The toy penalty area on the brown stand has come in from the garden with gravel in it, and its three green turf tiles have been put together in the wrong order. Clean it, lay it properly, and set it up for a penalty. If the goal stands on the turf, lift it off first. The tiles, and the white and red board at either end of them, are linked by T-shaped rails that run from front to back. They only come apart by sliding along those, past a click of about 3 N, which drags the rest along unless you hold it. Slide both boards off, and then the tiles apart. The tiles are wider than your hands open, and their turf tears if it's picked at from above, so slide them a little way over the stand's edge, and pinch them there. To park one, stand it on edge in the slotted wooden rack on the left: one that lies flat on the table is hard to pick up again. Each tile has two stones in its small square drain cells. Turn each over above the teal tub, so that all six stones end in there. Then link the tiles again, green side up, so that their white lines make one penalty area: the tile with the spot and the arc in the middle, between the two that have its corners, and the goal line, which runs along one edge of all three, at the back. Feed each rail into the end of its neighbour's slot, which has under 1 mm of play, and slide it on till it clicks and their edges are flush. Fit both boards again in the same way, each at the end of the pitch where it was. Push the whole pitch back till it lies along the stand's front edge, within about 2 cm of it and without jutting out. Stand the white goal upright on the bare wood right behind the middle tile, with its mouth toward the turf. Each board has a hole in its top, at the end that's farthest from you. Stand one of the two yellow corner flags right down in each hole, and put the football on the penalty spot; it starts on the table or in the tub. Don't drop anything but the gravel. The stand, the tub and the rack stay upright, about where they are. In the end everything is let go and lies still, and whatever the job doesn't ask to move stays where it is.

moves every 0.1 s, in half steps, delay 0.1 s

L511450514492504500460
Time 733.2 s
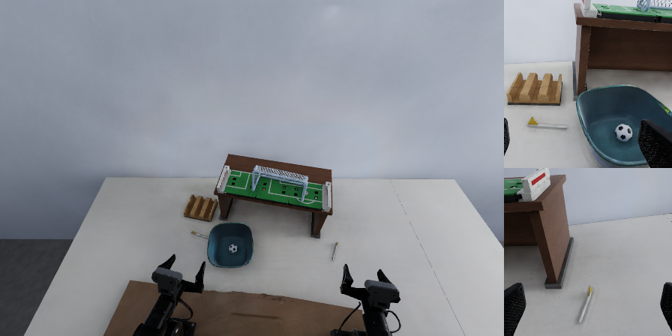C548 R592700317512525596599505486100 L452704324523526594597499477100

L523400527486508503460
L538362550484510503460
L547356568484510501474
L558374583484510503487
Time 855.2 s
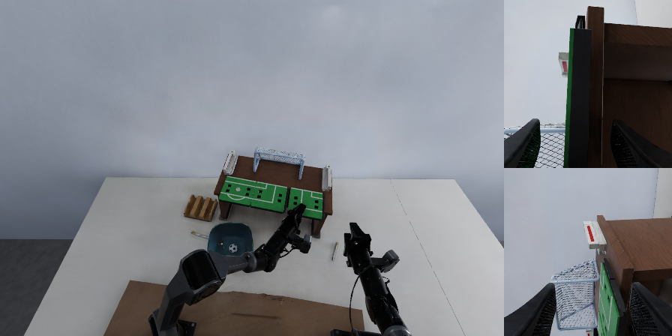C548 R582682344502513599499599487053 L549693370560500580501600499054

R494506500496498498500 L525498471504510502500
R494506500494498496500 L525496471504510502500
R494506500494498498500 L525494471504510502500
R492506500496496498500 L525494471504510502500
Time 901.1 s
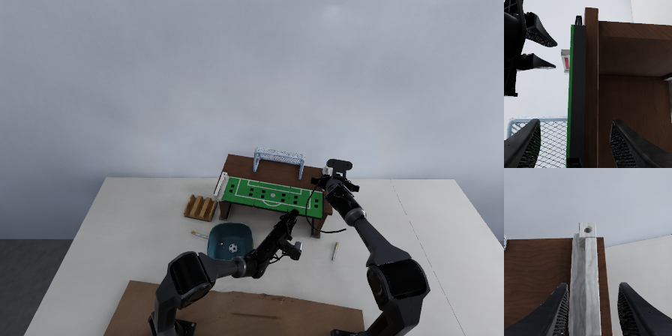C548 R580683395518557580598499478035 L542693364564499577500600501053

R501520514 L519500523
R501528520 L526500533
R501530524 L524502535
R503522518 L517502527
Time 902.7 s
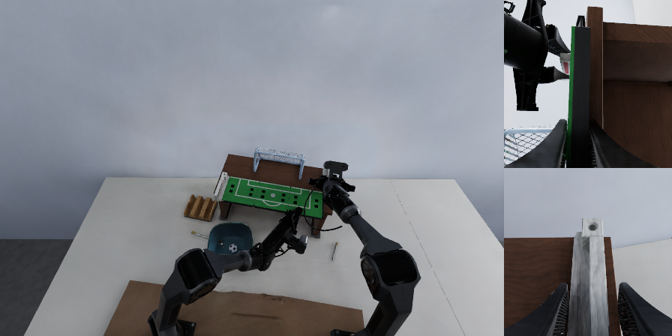C548 R580690401517556581598499480035 L547693369564500577500600500014

R504506500 L498502504502498502488
R504506500498500500466 L498500504
R504506500498500500466
R504506500498500500480
R504506500498500502489
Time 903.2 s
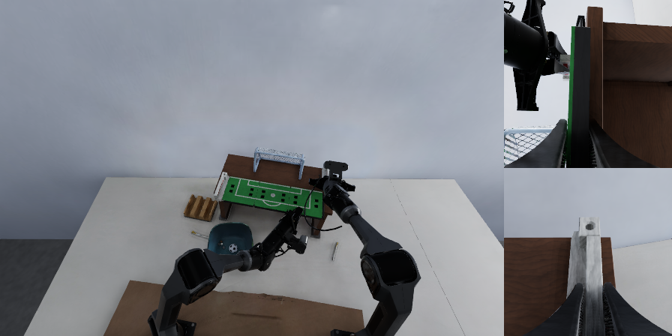C548 R580690401517556581598498480012 L547693369564500577500600500014

R504506500498500502489
R504508500498500502489
R504506500
R504506500
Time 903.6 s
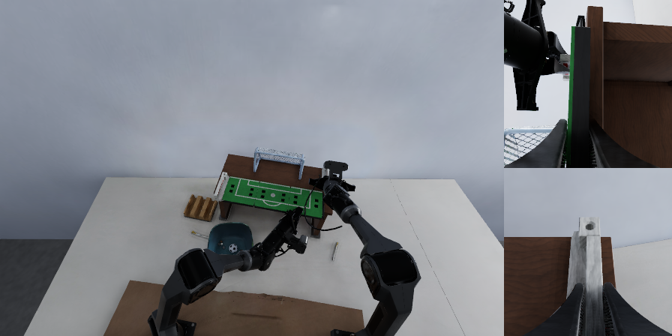C548 R580690401517556581598499480012 L547693369564500577500600500014

R502506494
R498504490 L498502500
R498506490
R497506486
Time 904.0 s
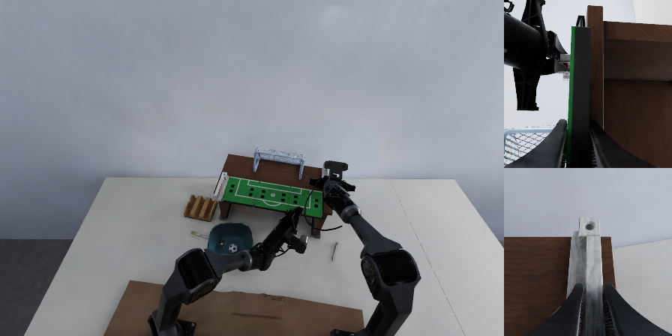C548 R580690400517556581598499480012 L547693369564499577500600501014

R497506482
R497504484
R498504490
R498504492
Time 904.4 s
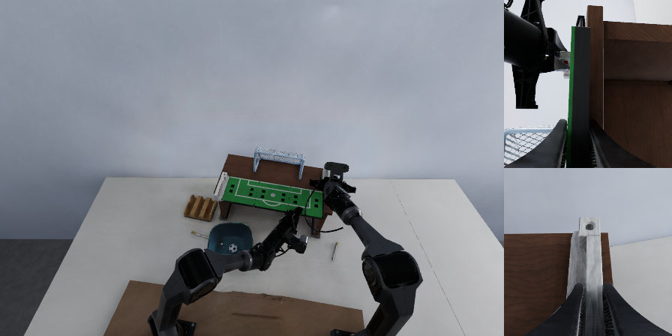C548 R580690399517556581598499480012 L547693369564499577500600501014

R498504494
R498504494
R498504494
R498504494
R498504494
R498504494
R500504496
R500504498
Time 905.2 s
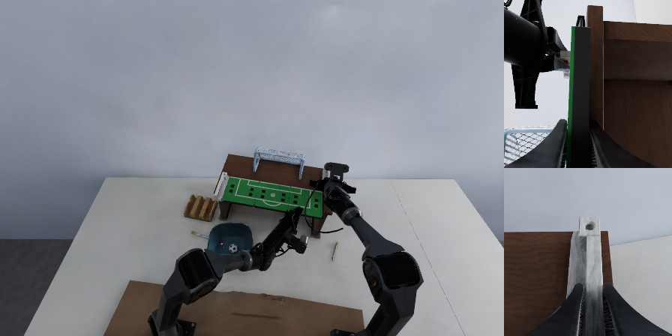C548 R580690398517556581598499480012 L547693369564499577500600501014

R500504498
R500504498
hold
R500504498
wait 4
R498502496500500500507
R496502492
R493502488
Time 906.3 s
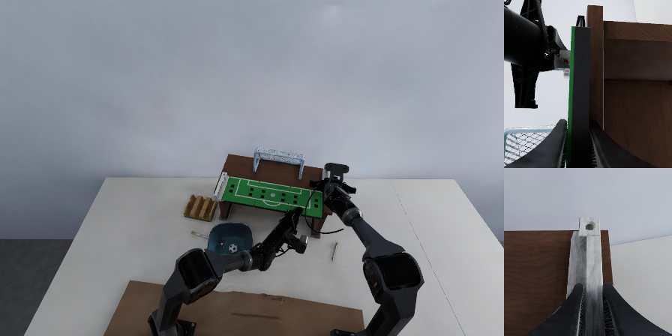C548 R580690398517556581598499480012 L547693369564499577500600501014

R489502488
R489502486
R491502484
R495502482
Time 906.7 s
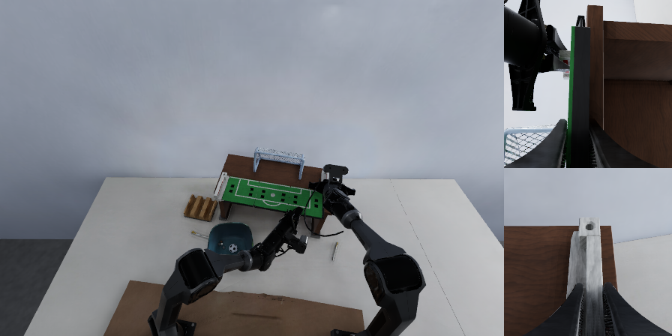C548 R579690396517556581598499481012 L547693369564499577500600501014

R497502480
R499502482
R499502482
R501502482
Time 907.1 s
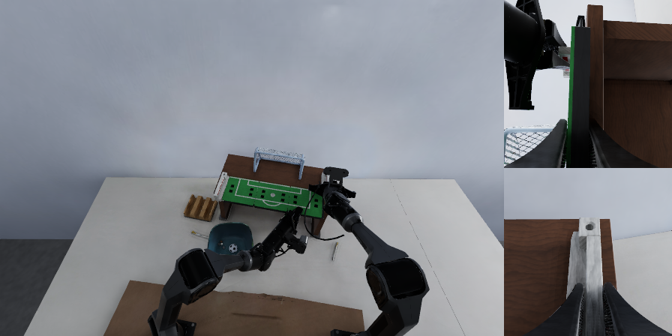C548 R578690393517556581598499481012 L546693369564499577500600501014

R501502484
R501500484
R499502484
R499502484
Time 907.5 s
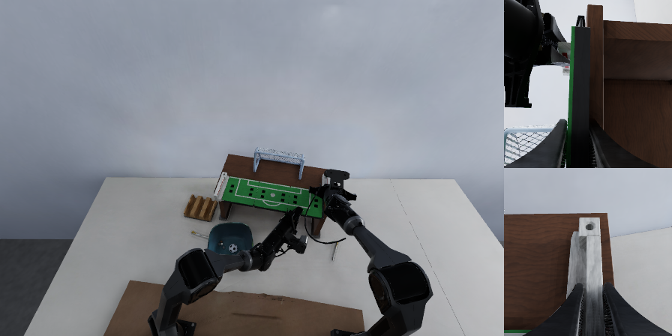C548 R578690390517556581598500480012 L546693369564499577500600501014

R499502482
R499502482
R499502482
R499502482
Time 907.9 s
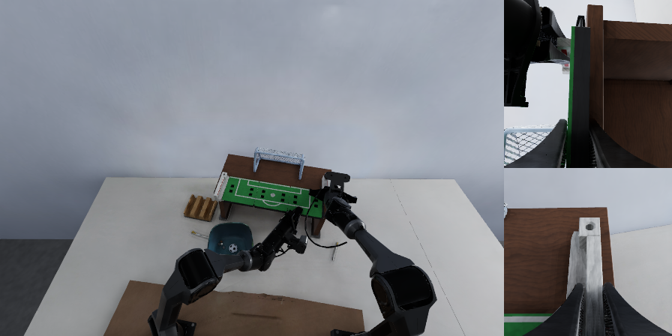C548 R578690387516556581598500481012 L546693369564499577500600501014

R499500482
R499500482
R499500482
R499500482
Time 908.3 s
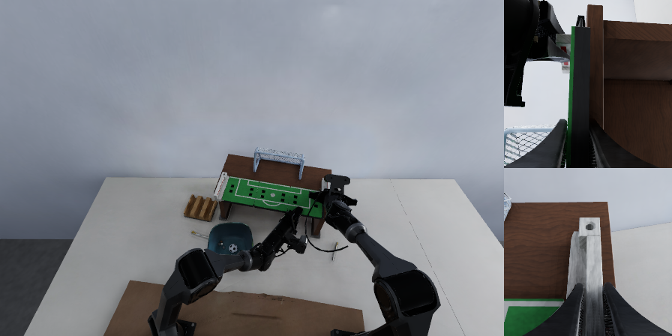C548 R577690385516556582598500481012 L546693369564499577500600501014

R497502484
R497500484
R499500482
R499502482
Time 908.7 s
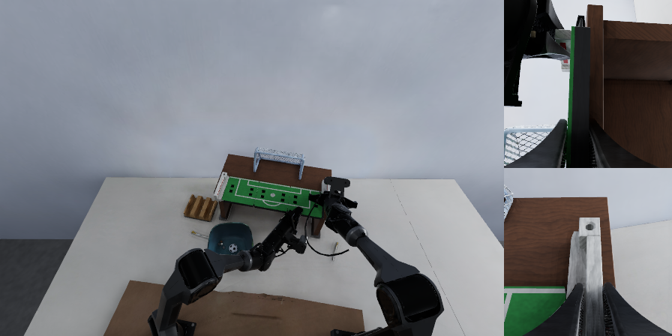C548 R577690382516556582598500481012 L546693369564499577500600501014

R497502480
R497502480
R497500482
R497500482
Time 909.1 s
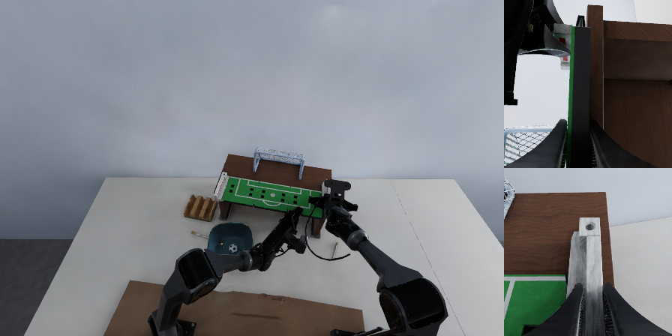C548 R576690380516556582598500481012 L547693369564499577500600501014

R497502480
R497502482
R497500482
R495500482
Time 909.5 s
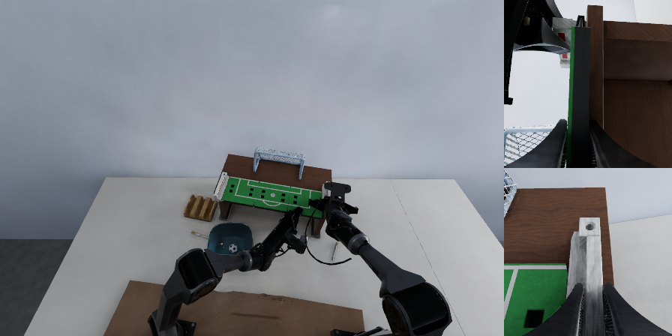C548 R576690377516556582598500481012 L547693369564499577500600501014

R497502482
R497500480
R497500480
R497500482
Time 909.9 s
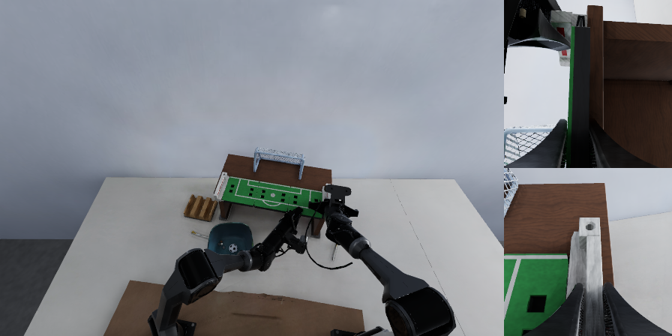C548 R575690374516556582598500481012 L547693369564499577500600501014

R497502482
R497502482
R497500482
R495500482
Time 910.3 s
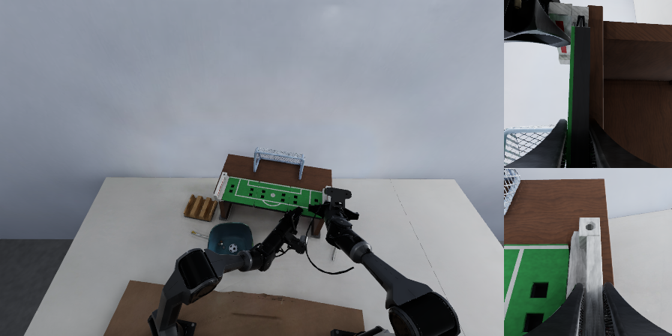C548 R575690371516555582598500481012 L547693369564499577500600501014

R497502480
R497500482
R497500488
R498500492
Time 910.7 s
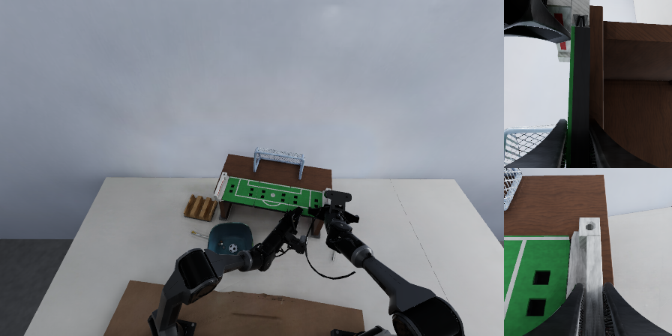C548 R574690369516556582598500481012 L547693369564499577500600501014

R500500496
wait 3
R500500496
R500500496
R500500494
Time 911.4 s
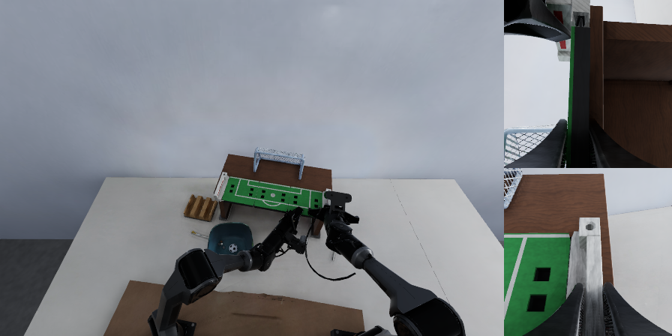C548 R574690368516556582598499481012 L547693369564499577500600501014

R500500494
R500500496
hold
hold
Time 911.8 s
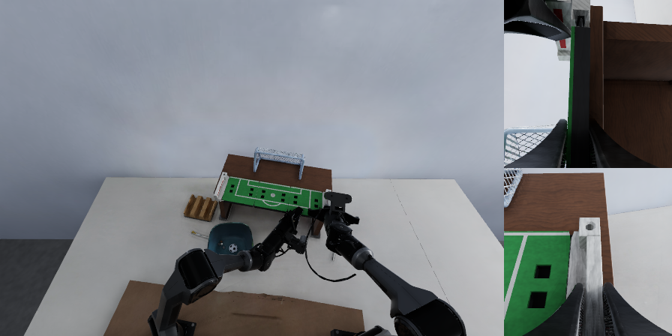C548 R574690368516556581598499481012 L547693369564499577499600501018

hold
L500500500500500500540
L500500500500500500540
L502498500500500498532
L504492496500500494512
L504490496500500494500
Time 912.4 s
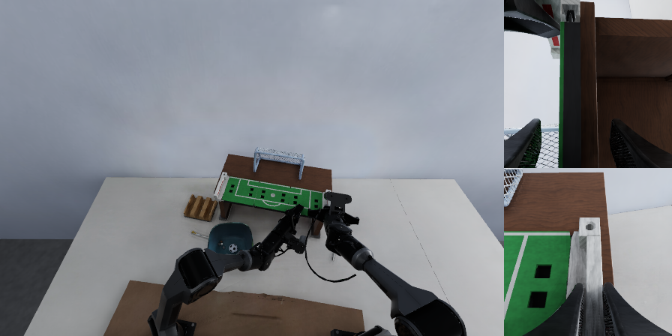C548 R574690368517556581598499480012 L546694370564501577497600501054

L504490496500500494500
L504488496500500494500
L504488496
L480490467500502494500
